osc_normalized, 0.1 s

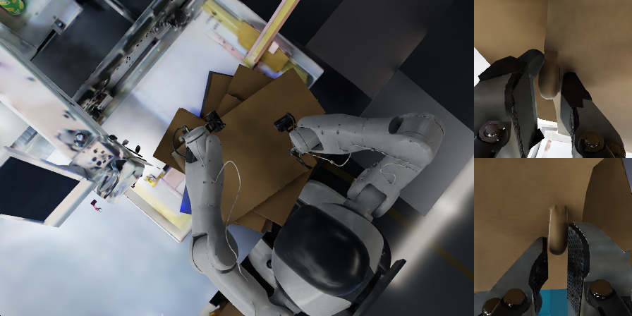R 228 -244 103, -13 3 -99, -26 -96 1, 11. L 560 -7 110, 32 6 -95, -92 25 -29, 9. Camera 349 -16 1540, 3 -4 -100, -77 -64 0

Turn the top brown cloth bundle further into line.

[0.000, -0.001, 0.002, 0.000, 0.000, 0.000, 1.00, 0.000, 0.000, 0.000, 0.000, 0.000, 0.000, 1.00]
